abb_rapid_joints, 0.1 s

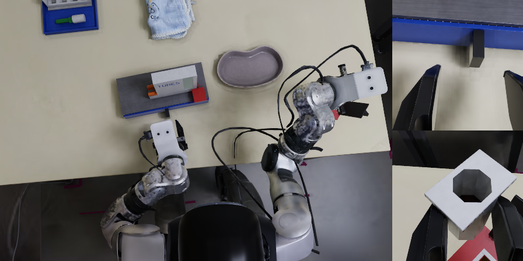R joints -55 -10 -33 -14 36 60 -92, 303 -342 188, 23 -86 -46, -97 -18 -16, 26. L joints -14 29 -35 -40 -68 38 83, 266 93 49, 80 10 -59, 13 -99 0, 43. Camera 114 31 921, 15 -1 -99, -7 -100 0
T_ROB_R: MoveAbsJ [-54.7,-9.7,-32.5,-14.3,35.5,60.4,-91.9], vmax, fine, tool0;
T_ROB_R: g_MoveTo 25.6;
T_ROB_L: MoveAbsJ [-14.1,28.9,-34.6,-40.5,-67.6,38.2,83.2], vmax, fine, tool0;
T_ROB_L: g_MoveTo 42.5;

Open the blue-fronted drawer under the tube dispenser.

T_ROB_R: MoveAbsJ [-60.5,-11.5,-33.7,-0.9,23.2,54.6,-91.9], vmax, fine, tool0;
T_ROB_R: g_MoveTo 0.0;
T_ROB_L: MoveAbsJ [-13.1,28.6,-35.9,-40.6,-66.1,37.8,83.2], vmax, fine, tool0;
T_ROB_L: g_MoveTo 43.1;
